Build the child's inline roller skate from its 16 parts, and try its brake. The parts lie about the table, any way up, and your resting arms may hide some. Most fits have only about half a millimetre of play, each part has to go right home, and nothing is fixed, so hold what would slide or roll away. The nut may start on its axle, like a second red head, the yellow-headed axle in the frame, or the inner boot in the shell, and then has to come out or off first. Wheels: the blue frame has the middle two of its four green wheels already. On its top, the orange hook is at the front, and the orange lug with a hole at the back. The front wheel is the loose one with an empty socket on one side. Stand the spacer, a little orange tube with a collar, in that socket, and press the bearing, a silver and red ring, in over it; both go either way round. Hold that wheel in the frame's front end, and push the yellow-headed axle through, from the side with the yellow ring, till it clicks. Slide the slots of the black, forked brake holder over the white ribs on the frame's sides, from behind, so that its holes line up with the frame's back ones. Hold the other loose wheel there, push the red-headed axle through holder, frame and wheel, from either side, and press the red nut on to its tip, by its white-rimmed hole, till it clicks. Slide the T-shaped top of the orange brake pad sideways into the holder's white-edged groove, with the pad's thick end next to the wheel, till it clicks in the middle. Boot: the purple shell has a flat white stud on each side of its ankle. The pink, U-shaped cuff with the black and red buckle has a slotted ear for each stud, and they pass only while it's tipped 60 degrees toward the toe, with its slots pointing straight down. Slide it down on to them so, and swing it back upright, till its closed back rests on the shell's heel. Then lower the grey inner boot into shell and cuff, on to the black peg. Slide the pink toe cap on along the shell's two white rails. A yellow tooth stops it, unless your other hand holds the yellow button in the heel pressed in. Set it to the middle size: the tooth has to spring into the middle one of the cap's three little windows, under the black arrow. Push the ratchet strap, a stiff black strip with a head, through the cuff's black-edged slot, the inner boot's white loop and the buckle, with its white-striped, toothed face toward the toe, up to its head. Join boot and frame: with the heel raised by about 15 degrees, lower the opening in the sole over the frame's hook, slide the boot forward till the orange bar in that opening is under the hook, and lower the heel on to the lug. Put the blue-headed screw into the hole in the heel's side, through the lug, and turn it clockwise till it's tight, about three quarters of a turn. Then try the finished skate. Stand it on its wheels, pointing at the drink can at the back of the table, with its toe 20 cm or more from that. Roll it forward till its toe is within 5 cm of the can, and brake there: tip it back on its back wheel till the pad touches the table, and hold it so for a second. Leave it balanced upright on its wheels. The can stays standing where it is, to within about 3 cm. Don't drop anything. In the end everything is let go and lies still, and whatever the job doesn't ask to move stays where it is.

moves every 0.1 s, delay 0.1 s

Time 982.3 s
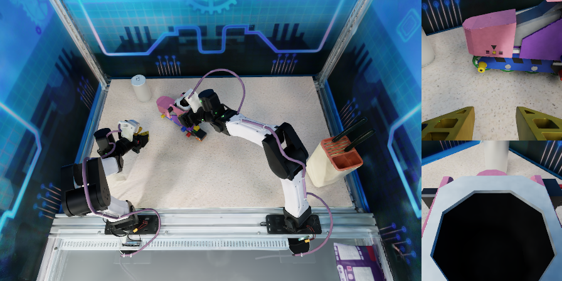C561 R471704400431550552560500580073 L430716382548535580586501448033

R476501524499504499490
R479501522500504499490
R485502515500504499490
R488501514500504499490
R488501513500504499490
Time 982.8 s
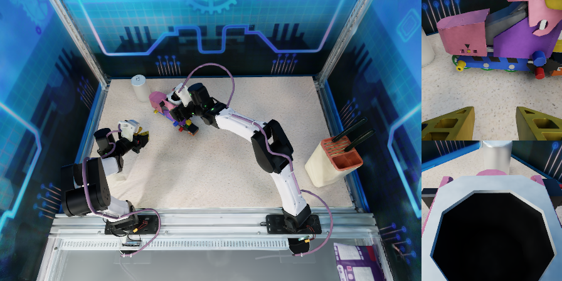C561 R463704406431550552560500580073 L430716382548535580586501448033

R488501512499503499490
R489501511500503499490
R490501510500504499490
R490501510500504499490
R492501510500504500490
